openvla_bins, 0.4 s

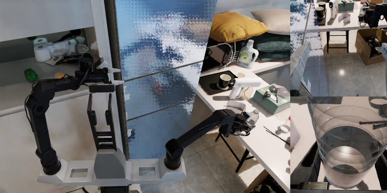R 695 176 1369, 86 -14 50, 47 60 -64, 62. L -137 -107 1091, 95 -7 32, 28 65 -70, 101. Camera 1118, 0 -74 -68

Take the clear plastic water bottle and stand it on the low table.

129 133 132 128 128 128 52 128 128 128 128 128 128 255
